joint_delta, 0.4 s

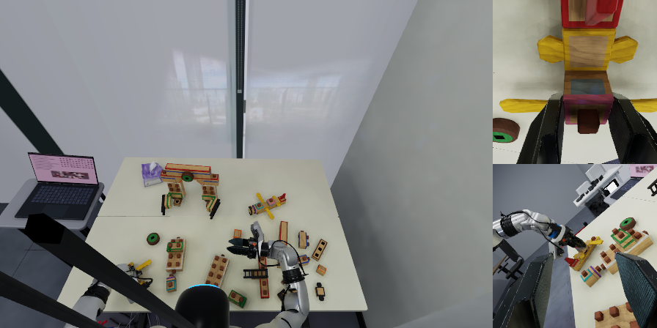R joints -44 -41 7 10 70 56 54, 300 -45 194, 14 99 2, 76 -9 -64, 49. L joints -59 99 -70 4 33 -39 -44, 245 327 46, 23 16 -96, -57 82 0, 31. Camera -62 -68 1000, 68 -4 -73, -3 -100 2

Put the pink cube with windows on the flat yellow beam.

R500500500500500500500501 L504496498500505504503469
